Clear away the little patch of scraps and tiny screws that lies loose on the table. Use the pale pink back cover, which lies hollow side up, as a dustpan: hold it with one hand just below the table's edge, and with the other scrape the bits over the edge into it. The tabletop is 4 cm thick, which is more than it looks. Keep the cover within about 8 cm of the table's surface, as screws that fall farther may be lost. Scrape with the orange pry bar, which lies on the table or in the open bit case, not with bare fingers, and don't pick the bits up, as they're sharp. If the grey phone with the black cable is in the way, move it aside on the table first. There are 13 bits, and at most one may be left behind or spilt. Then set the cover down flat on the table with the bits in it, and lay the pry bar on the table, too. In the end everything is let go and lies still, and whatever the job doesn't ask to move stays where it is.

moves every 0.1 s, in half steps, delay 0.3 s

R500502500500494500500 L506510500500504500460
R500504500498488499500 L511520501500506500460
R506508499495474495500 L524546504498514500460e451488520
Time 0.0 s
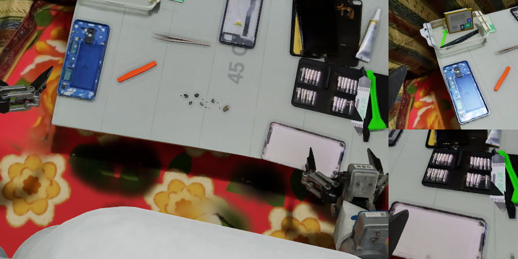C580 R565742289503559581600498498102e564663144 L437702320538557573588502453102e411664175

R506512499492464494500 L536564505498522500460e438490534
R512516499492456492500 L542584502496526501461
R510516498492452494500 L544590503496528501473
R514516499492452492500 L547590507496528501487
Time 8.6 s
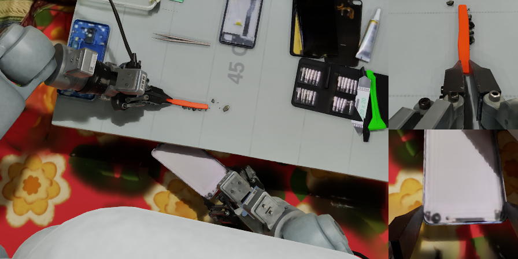C580 R509776275452579539563500578075e583682170 L490762311577562489485501401007e392681245

L490504453
L493504463
L494504467
L493504471
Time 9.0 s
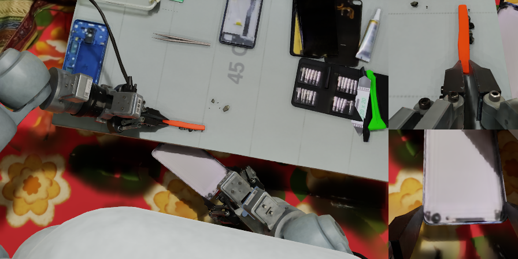C580 R510776275452579539563500578075e582682170 L488762301577562488485501401007e388678239

L493504471
L493504471
Re486502493 L493502471
Re486502493 L495494479
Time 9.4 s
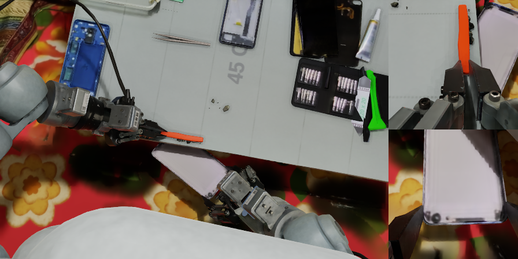C580 R510776275452579539563500578075e581682170 L487762295577562488485501401007e386676235

L497488486
L505478511
L512472532
L529476559
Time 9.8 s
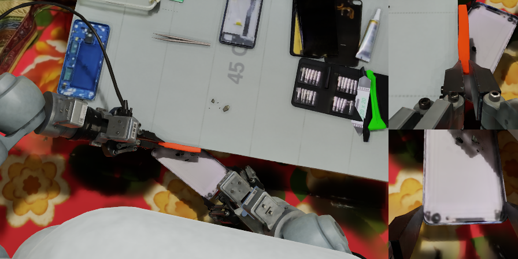C580 R509776275452579539563500578075e580683169 L486762290577563487484500401007e384674233

L541482574
R504500499 L555490581
R506500499 L556496583
R516500496e494496491 L557496581
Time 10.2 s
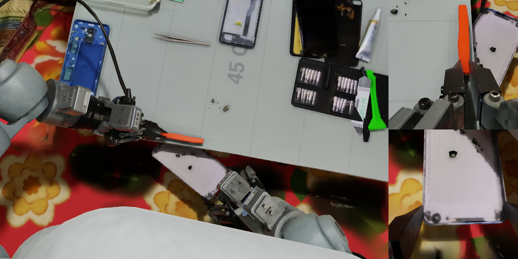C580 R510776275452579539563500578075e580682169 L489759297576563487484499401007e386676237

R524500496e498494490 L555498579e564538558
R528500497 L544506561e557530546
R528500495 L534512545
R529500493 L516518525
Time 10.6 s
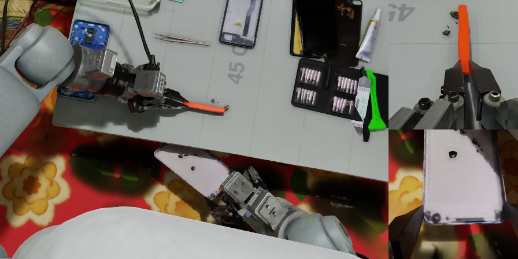C580 R512776274452579539563500578075e580682168 L499759312576563487484500401007e396684247

R527500493 L511514512
R520500497 L503510505
R514500497 L505504505
R507500496 L503504503
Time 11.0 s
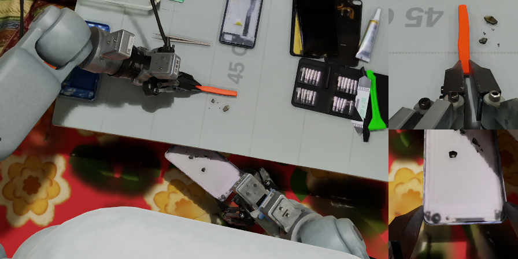C580 R517776274452579539563500578075e581680167 L504762319576563488484500401007e403688253

R503500497 L502504501
hold
hold
hold
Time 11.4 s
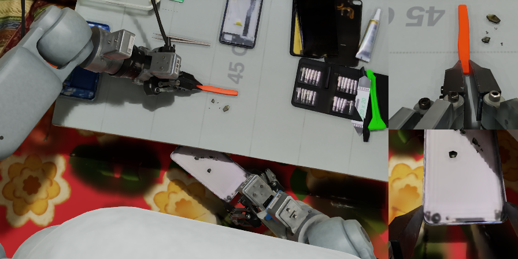C580 R519776273452579539563500578075e583679166 L505762319577563488484500401007e404688254

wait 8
L501504496
L500504492
L496504476
L493504463
L490504451
L490504445
L489504441
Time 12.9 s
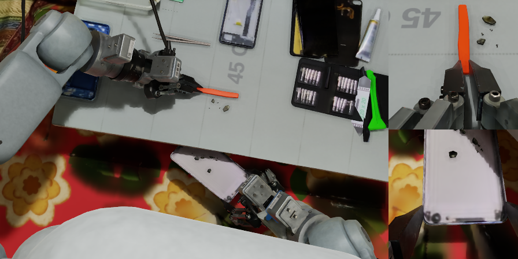C580 R519776273452579539563500578075e583679166 L505762317577562488484501401007e403688251

L489504439
L487504441
L487504441
L490504451
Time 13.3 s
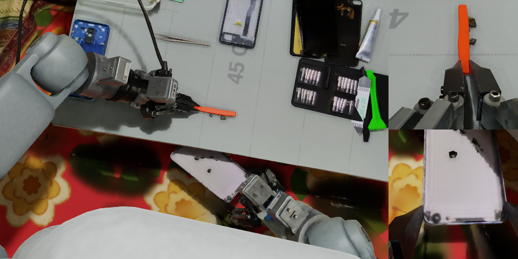C580 R519776273452579539563500578075e583679166 L503762307577562488485501401007e398686244

L492504459
L492504467
L492504469
L493504471
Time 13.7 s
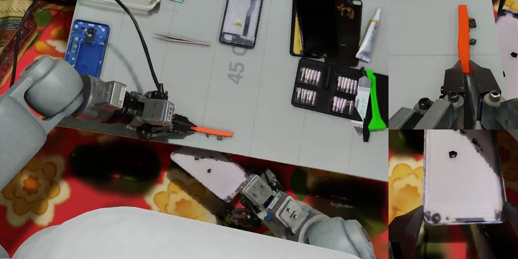C580 R519776273452579539563500578075e583679166 L502762298577562488484501401007e394684238

L493504473
L492502475
L492500475
L493492481
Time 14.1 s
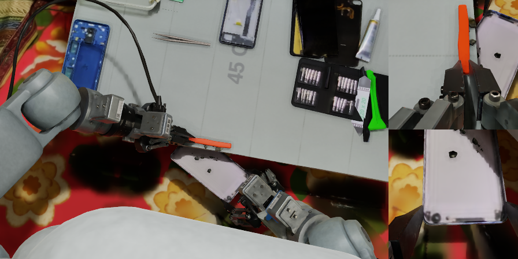C580 R519776273452579539563500578075e583679166 L501762292577562488484500401007e392682234

L497486486
L501482498
L503482503
L501486504
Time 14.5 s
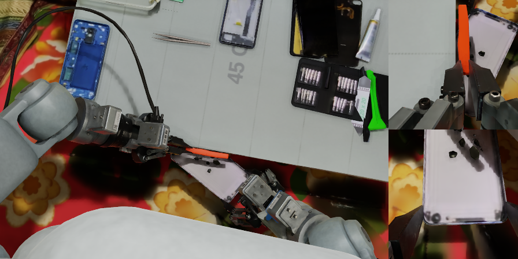C580 R519776273452579539563500578075e583679166 L500762287577563487484500401007e390680231

L501492504
L503494503e507506496
L503494503
L505494503
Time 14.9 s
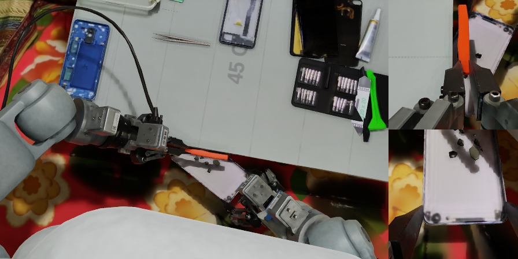C580 R519776273452579539563500578075e583679166 L499760287576563487484500401007e389679231

L505494503
L505496503
L503498503
hold
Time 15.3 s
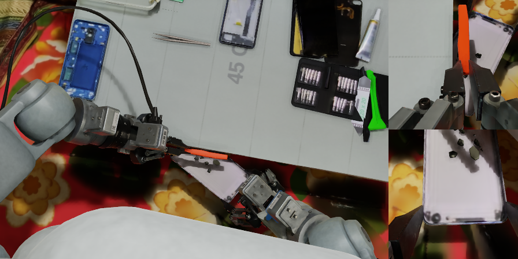C580 R519776273452579539563500578075e583679166 L499760287576563488484500401007e390679230

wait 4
R503500495500496500490 L494500508
R504502491500492500490 L487500516
R507502480500480500490 L472500538
R509502471500472500490 L458502554
R515502468500468500490 L446502571
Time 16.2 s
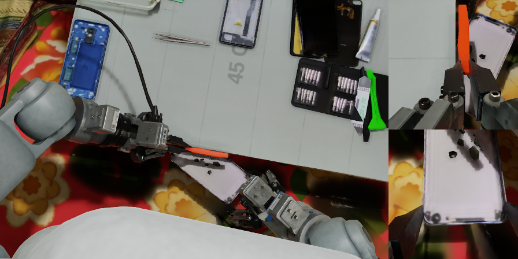C580 R519776272452579538562500579075e584679167 L499759288577563488484500401007e390680231

R514498466500468500490 L442504574
R515482476502474500490 L441504577
R513464484502482500490 L441504577
R507442496502488500490 L447508567
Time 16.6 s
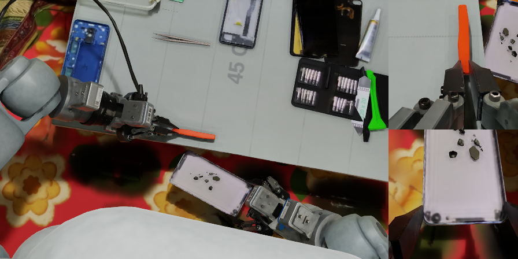C580 R521776266445579527545501589075e592676170 L492759299577562487484500401007e390680236

R507430504502494500490 L453512559
R508434515 L468516537
R509442520500496500490 L483518521
R517462545 L495514503
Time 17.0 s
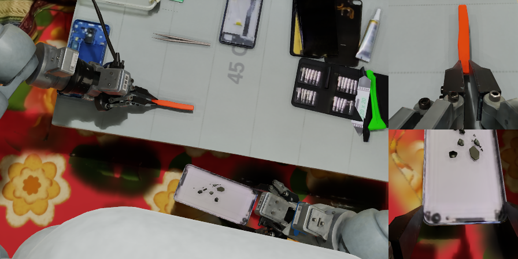C580 R524768263442579521535501594075e600672172 L482760312577563488484501401007e390680244

R522476571 L498510499
R528492588 L500506498498502500520
R525500593 L500504498498502500520e492492510
R526502595 L500502498500500502517e490490509
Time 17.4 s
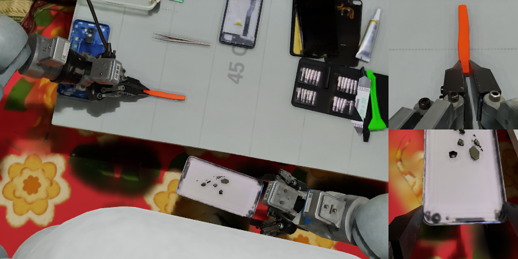C580 R527759268442579519532501595075e603671175 L479762317577563488484501401007e391680248

R525502593 L495504495500500502505
R522508581 L495498495
R519514569 L497494495
R511520543 L493480498
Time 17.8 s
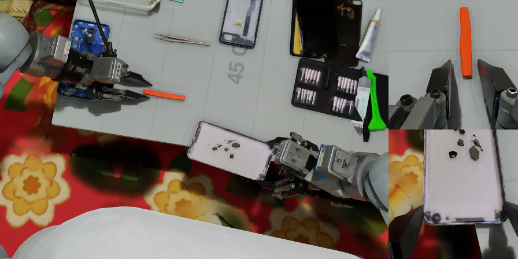C580 R532758285442579519532501595075e603678187 L479762317577563488484501401025e391679249

R506522525 L490468500
R500518506 L478462503
R497510505 L468458504
R497504503502500501522 L460460506e462460503
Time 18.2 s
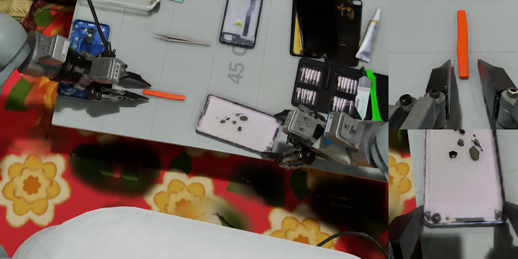C580 R535761296442579520533500594075e602682196 L478760316577563488484500401025e389678248

R499504502502500500522 L458464506e462458505
R498504500500500500518 L469476501
R498502500500500500505 L483484498
L493492498
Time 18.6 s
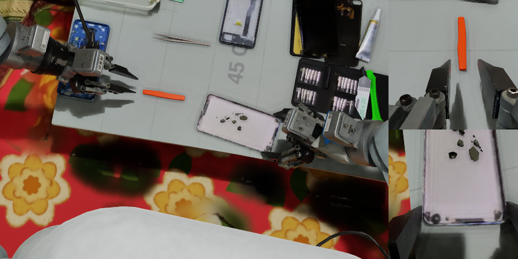C580 R535762297442579520533500595084e601683197 L472752318577563488484500401025e384673248

L496496499
hold
hold
R500492502
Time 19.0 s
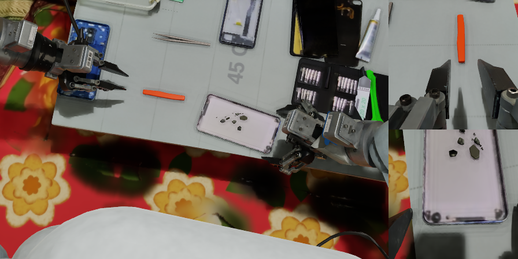C580 R535763297442579520533500594096e601683197 L469749318577563488484500401025e381670249

R500484502
R502460501
R506440500
R508428500
R508424498
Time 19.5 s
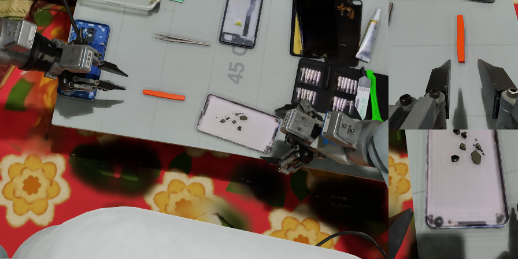C580 R535761297442579520533501595096e602682197 L469749318577563488484500401025e381669249

R506442499
R504460499
R501484498
R504494499
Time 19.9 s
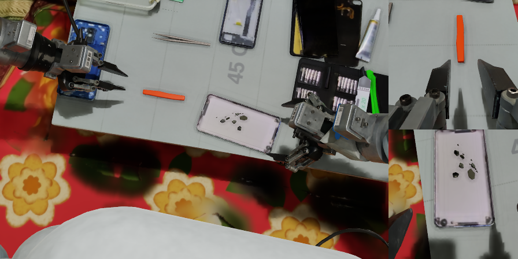C580 R536747297442579520533500594096e605679196 L469749318577563488484500401025e381669248

hold
hold
hold
hold
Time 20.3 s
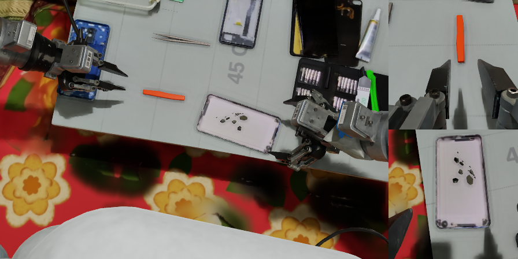C580 R536744297442579520533500595096e606678196 L469749318577563488484500401025e381669248

hold
hold
hold
hold
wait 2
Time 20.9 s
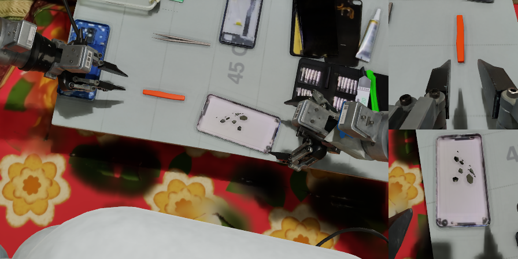C580 R536744297442579520533500595096e607678196 L469749318577563488484500401025e381669248

hold
hold
hold
hold
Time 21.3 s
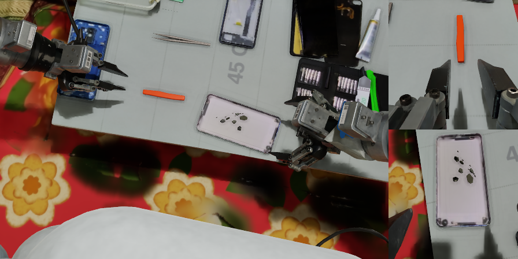C580 R536744297442579520533500595096e607678196 L469749318577563488484500401025e381669248

done
